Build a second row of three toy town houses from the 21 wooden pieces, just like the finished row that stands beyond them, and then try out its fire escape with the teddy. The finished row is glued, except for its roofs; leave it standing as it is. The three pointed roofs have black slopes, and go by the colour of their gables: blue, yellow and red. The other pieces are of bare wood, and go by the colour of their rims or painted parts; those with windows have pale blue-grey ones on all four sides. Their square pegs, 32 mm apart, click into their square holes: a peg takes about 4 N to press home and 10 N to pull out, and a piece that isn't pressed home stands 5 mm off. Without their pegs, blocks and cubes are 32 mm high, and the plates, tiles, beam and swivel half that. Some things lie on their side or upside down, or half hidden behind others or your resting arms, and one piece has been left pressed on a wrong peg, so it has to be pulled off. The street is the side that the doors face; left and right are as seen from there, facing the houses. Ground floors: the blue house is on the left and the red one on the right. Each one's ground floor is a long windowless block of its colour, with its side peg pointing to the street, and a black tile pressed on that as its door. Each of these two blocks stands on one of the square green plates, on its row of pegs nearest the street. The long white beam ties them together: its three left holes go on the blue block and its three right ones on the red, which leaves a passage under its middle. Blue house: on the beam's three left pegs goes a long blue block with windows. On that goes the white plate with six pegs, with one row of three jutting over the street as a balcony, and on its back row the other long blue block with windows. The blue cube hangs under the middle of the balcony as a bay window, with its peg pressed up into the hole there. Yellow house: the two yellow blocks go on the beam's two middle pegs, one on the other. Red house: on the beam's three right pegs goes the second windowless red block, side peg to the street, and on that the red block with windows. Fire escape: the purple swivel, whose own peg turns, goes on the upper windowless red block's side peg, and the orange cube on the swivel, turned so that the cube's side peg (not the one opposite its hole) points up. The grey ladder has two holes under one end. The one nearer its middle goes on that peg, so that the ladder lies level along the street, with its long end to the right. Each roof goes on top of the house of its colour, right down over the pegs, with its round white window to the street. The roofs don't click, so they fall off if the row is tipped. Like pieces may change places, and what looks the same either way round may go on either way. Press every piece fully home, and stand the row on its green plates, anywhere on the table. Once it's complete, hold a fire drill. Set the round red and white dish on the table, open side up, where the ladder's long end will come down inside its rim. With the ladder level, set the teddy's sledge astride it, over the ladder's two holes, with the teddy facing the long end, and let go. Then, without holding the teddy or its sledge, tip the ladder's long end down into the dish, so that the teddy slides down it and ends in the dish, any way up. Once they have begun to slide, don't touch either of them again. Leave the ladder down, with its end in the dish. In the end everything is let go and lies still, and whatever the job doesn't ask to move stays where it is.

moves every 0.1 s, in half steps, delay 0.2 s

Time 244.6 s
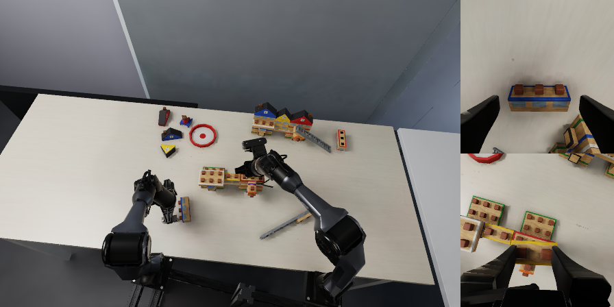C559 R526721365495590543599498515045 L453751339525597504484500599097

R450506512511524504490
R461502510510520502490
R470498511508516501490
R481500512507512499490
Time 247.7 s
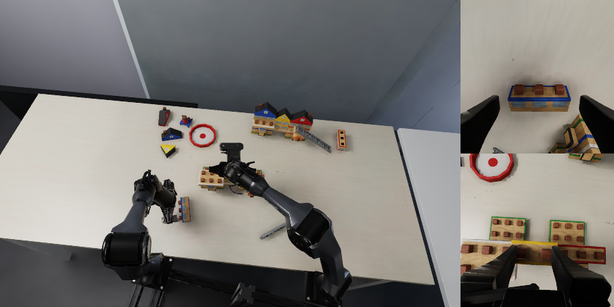C559 R507728368501587550600501495045 L453751339525597504484500599097

R507518493495500497490
R507518493495500497490
R507516493495502497490
R507518493495502497490
R507516493
R506516495
R506514495
R507514496
R506514495
R506512495
R504512496
R503510497
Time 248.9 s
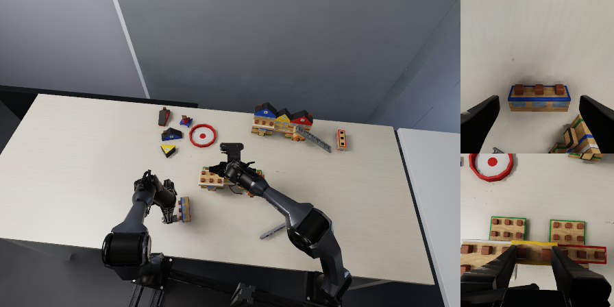C559 R507728368501587550600502495045 L453751339525597504484500599097

R503510497
R503510497
R503510497
R503510497
R503510497
R503508497
R503510497
R503510497
R503510497
R509504495
R513500491
R512500492
R510502494
R503494497
R503494497
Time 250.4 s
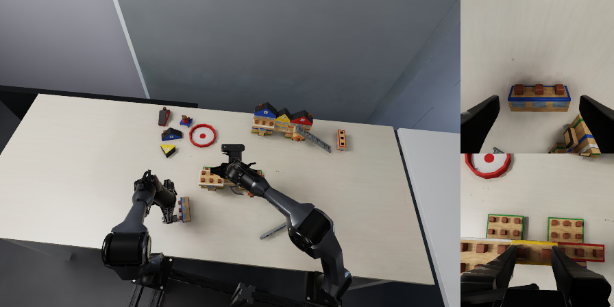C559 R509729367502587549600501495045 L453751339525597504484500599097

R503494497
R503494497
R503494497
R503494497
R503496497
R501496499
R499496499
R497496500
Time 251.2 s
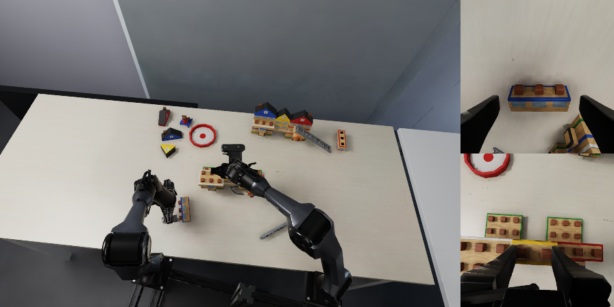C559 R509729367502588548600500495045 L453751339525597504484500599097

R497496500
R499496501
R499496501
R499496501
R497496500
R497496500
R499492501
R499488501
R496490501
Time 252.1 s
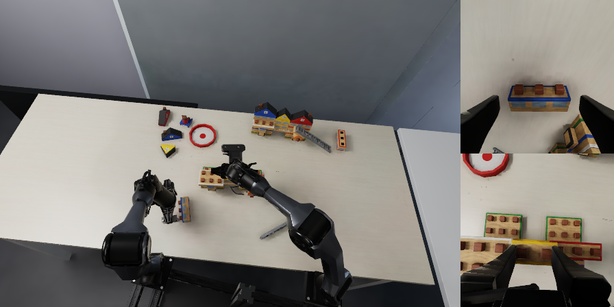C559 R510729367503588548600499495045 L453751339525597504484500599097

R494490502
R493494504
R493498507
R491498505
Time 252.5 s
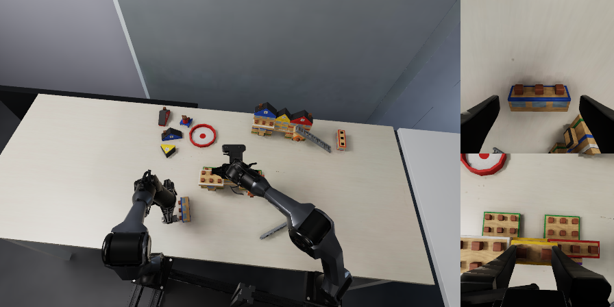C559 R510729366504588547600499494045 L453751339525597504484500599097

R493498504
R493498504
R491498505
R491496505
R491498505
R493498504
R496498504
R496498504
R496498504
R496498504
R496498504
R497498503
R497498503
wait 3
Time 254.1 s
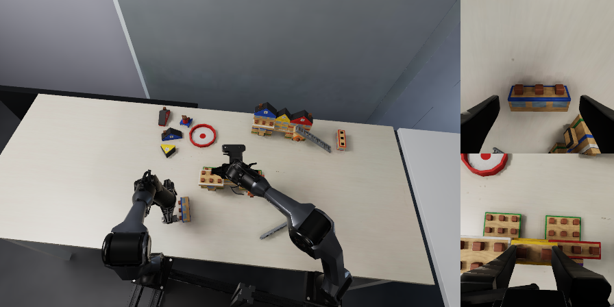C559 R510729366503588548600499494045 L453751339525597504484500599097

R499490501 L501476501517500501500
R499482501 L504452502531502502500
R500482500 L508440503544504501500
R500484500 L511440504548508500500
R503488497 L517448504548510500500
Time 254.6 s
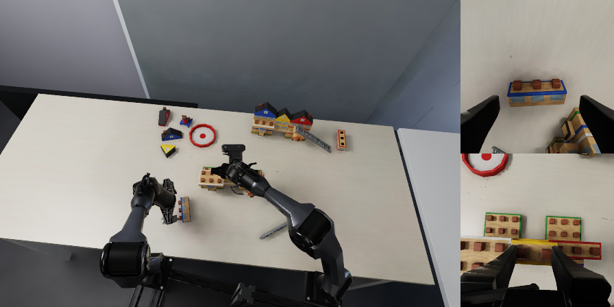C559 R509728367503588548600500495045 L454746339524596516485487598097

R503488497 L520454504548512500500
R503488497 L524460506548514500500
R503488497 L525462507548518500500
R501490499 L528466507548520500500
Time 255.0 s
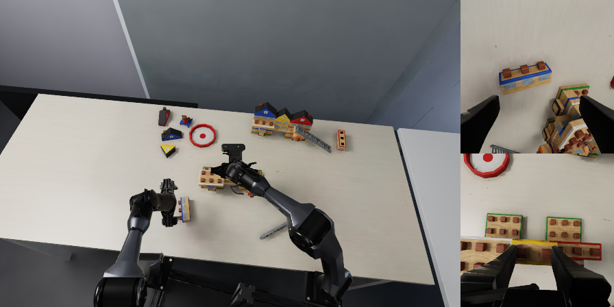C559 R509728367503588548600500495045 L456738339526589539491462592097

R501492499 L531470508547522501500
R500494500 L535474509547524501500
L536478508545524503500
L541482510545526506500
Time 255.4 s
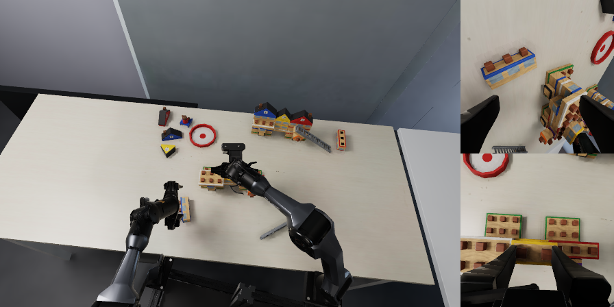C559 R509727366503588548600499495045 L461735340531579554500444583097

L542484508545528506500
L546488510543528510500
L546490510540530512500
L549494510539528517500
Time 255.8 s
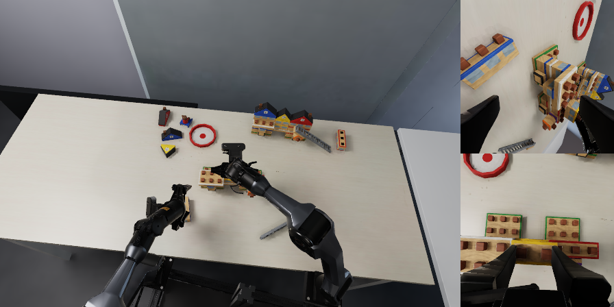C559 R509727366503588548600499495045 L469733340540564566516424563097

L549502510537530521500
L552508510534528523500
L552510510534526526500
L549512510533524532500
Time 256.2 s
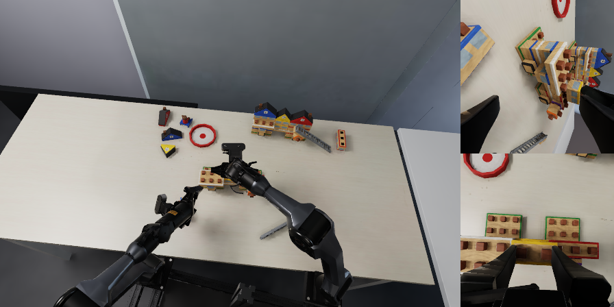C559 R509727367503588548600499495045 L477733341546556569530417547097

L546514510533522535500
L541516510532518536500
L541514510532516536500
L539512511533514537500
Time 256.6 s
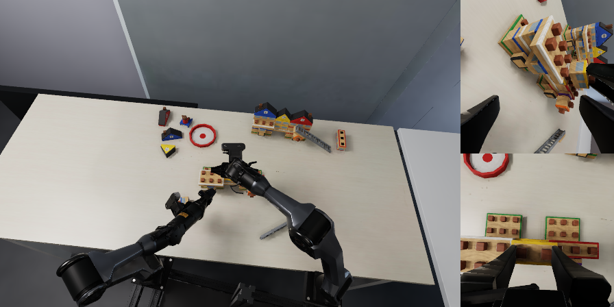C559 R509727367503588548600499495045 L486737341547552571553419525097

L539508511533512537500
L538508512533510537500
L536506511533508535500
L535508509533506535500
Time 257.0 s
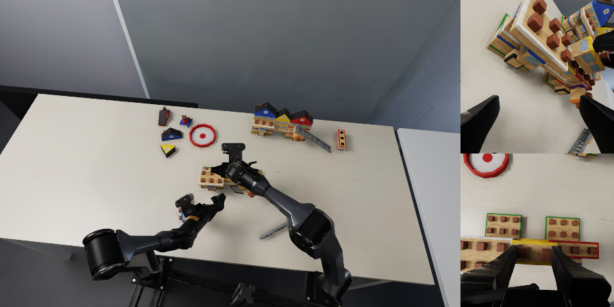C559 R509727367503588548600499495045 L492742342541552575572431508097

L535508509532504536500
L524500509524502524500
L518500508523502523500
L517500507521502521500
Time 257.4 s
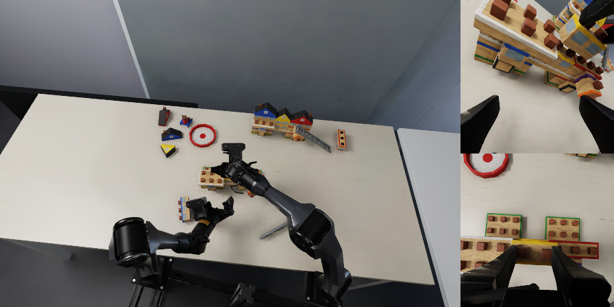C559 R509727367503588548600499495045 L497745343536548580583445496097

L519502507521502521500
L515498505516500515500
L512498505515500514500
L512498505515498514500
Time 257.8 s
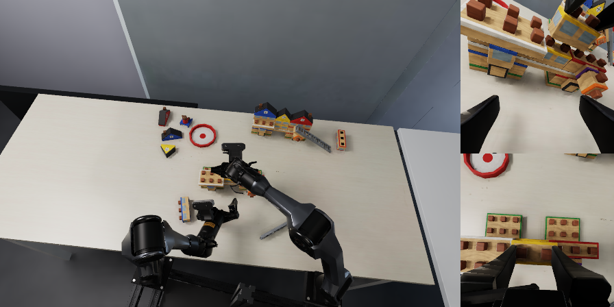C559 R509727367503588548600499495045 L500747343531543585590458488097

L515500505517500517500
L517500504517500517500
L511498504515500511500
L505494503510498505500
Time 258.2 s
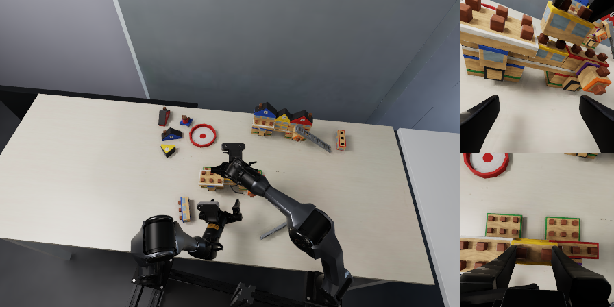C559 R509727367503588548600499495045 L502748344528540587593467485097

L503492503
L503492503
L503492503
L503492503
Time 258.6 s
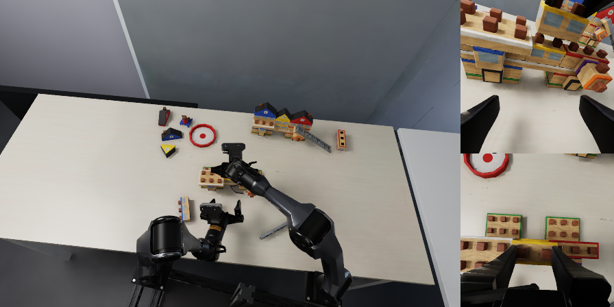C559 R509727367503588548600499495045 L503748344527538589594470485097

L501494501
L501496501
hold
hold
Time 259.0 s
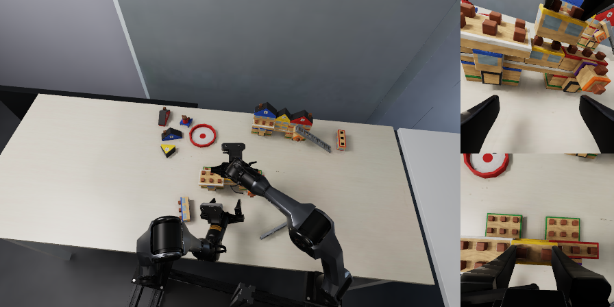C559 R509727367503588548600499495045 L503748344526537589594470485097

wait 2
R499504501
R494506502503500500490
R493508504506500500490
R491510505507500499490
R493516504
R493522501
R494522500
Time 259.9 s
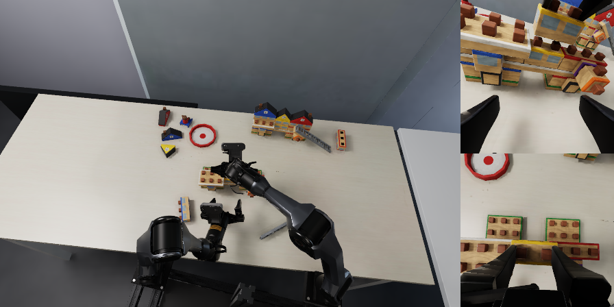C559 R509727367503587550600500494045 L503747344526537589594470485097

R494516500
R494514500
R496514501
R496514498
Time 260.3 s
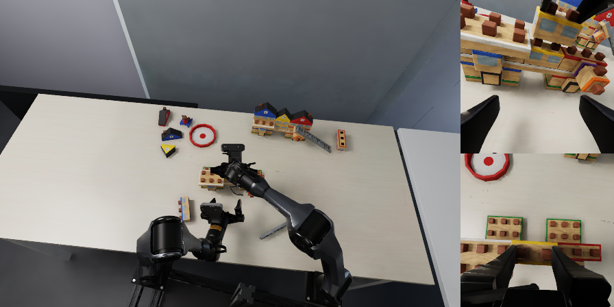C559 R509728367503587550600500494045 L503747344526537589594470485097

R497514500
R497512500
R497510500
R499508501
R500506500
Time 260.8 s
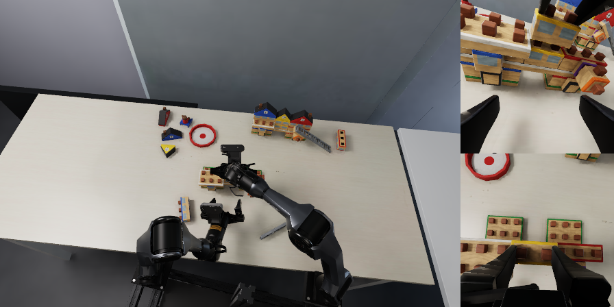C559 R509729367503586551600500495045 L503747344526537589594470485097

hold
hold
hold
R501506499
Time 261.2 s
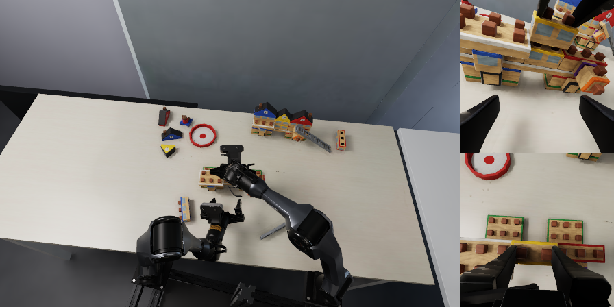C559 R508729367503586551600499495045 L503747344526537589594470485097

R501510499
R506538492493502495490
R512562484486504491490
R514564482485504489490
R521588473477506486490
R529612464470506478490
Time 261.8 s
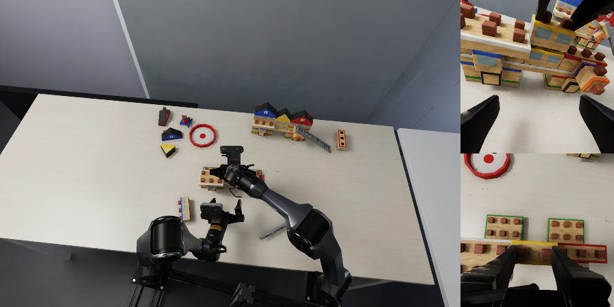C559 R508731367503586551600499495045 L503747344526537589594470485097

R529608464471506480490
R535622455466508477490
R543648443459510472490
R543642446461510473490
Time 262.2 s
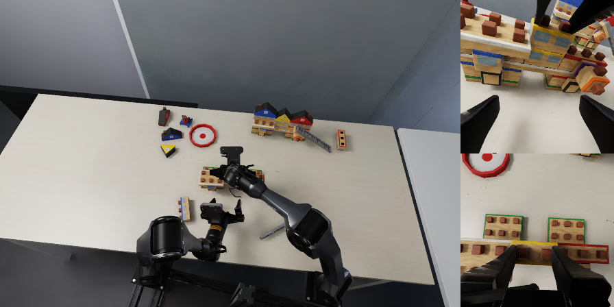C559 R508732367504586550600499495045 L503747344526537589594470485097

R541630447462510475490
R541630447463510474490
R540630446463510474490
R540630446462510475490
R541630447463510474490
R541630447463510474490
R541630447463510474490
R541630447463510474490
R541630447463510474490
R541630447463510474490
R541630447463510474490
R541630447463510474490
R500500500500500500490
hold
R503528495493500495490
R506532492492502494490
R505524493495502497490 L492486499492500485500
R506516495 L485470498483502472500
R506518495495500497525 L475468496477500462500
R505518493495500497525 L469474495471502459500
R505506490496500498517 L468480494470500460500
R504490489 L466484492470500460500
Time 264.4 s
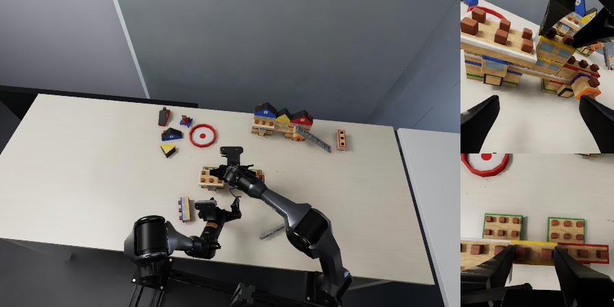C559 R509733367504587550600498494067 L500742344532540586587453489097

R501468486 L466486492468498461500
R501450480 L464488492468498461500
R516438464498508507500 L465490491471496464500
R534434448499516514500 L468494488474496467500
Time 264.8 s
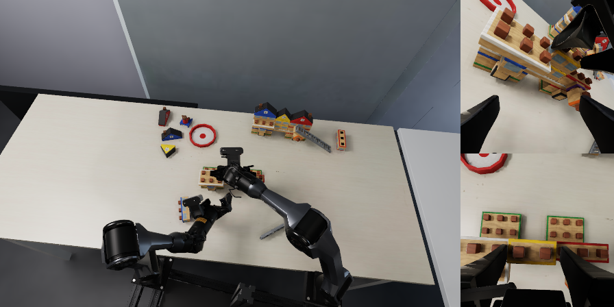C559 R509732366505587549600497495069 L495739344539545581576435500097

R542444444498518515500 L474496491477496475500
R550470442495524518500 L471496491479494476500
R556492440492528518500 L468496491477494475500
R553502448490528516500 L469498490480494478500
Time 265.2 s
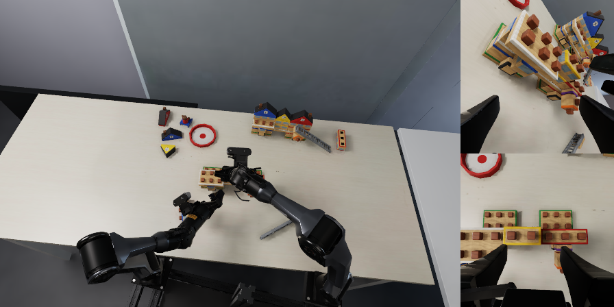C559 R514724360504587549599502488069 L489737343544548576562423513097

R555508451492530518500 L469498490477492477500
R560514453492534518500 L464498489476488479500
R554514458493530517500 L467500489478490482500
R554518458492532515464 L465502488477488483500
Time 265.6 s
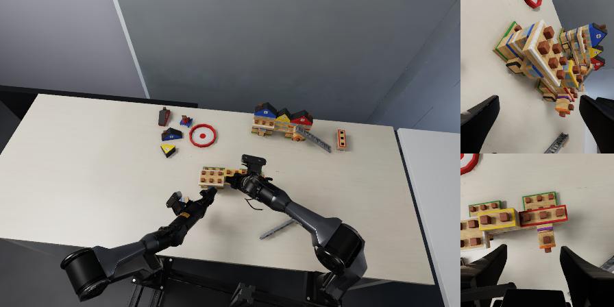C559 R525725349506590543595508471069 L483735343546550574548416527097

R555522457490534516464 L461502489474484483500
R549520462492532515477 L464502489477486486500
R552524462492534515495 L467502489477484486500
R555528459492536512500 L466498492476480482500
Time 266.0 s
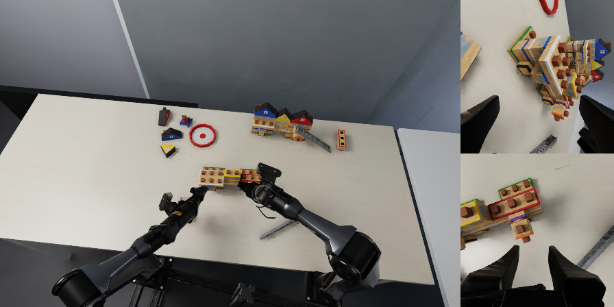C559 R533729343507592539589511457036 L478735342544554572538416540097

R549524465492532512500 L471496494477482483500
R550530463491534511500 L469498492475480484500
R552534462491536511500 L468500491474480486500
R545532466492532509500 L472502493477482489500
